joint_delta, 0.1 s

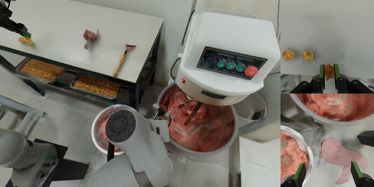R joints -19 -56 84 -132 42 110 67, 188 -53 762, 22 -21 -95, -48 -87 8, 88. L joints 10 -18 14 -134 -8 139 31, 509 682 918, 42 1 -91, -2 -100 -2, 21. Camera 40 -43 1353, 51 12 -85, 24 -97 0

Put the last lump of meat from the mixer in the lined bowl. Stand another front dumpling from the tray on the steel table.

R500500500500500500500499 L487570511529468521527501
